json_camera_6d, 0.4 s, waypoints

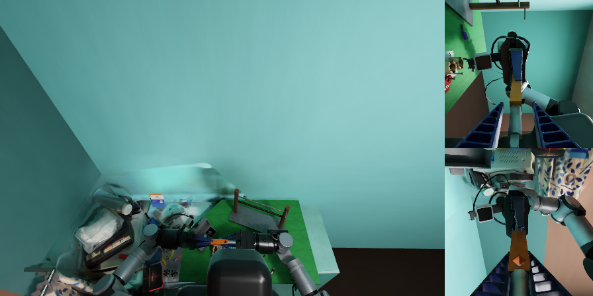R 2 440 986, -100 -1 3, -3 71 -70, 22. L -53 439 985, 100 1 -4, -2 -71 -71, 39. Camera 1267, -2 -71 -71
{"right": {"position": [0.002, 0.440, 0.986], "rotation": [0.008, 0.702, 0.712, -0.028, 0.712, -0.702], "gripper": 0.022}, "left": {"position": [-0.053, 0.439, 0.985], "rotation": [0.029, -0.707, 0.706, -0.020, -0.707, -0.707], "gripper": 0.039}}

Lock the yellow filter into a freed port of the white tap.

{"right": {"position": [0.031, 0.440, 0.989], "rotation": [0.143, 0.705, 0.694, -0.040, 0.705, -0.708], "gripper": 0.000}, "left": {"position": [-0.108, 0.439, 0.988], "rotation": [0.023, -0.707, 0.707, -0.017, -0.707, -0.707], "gripper": 0.040}}
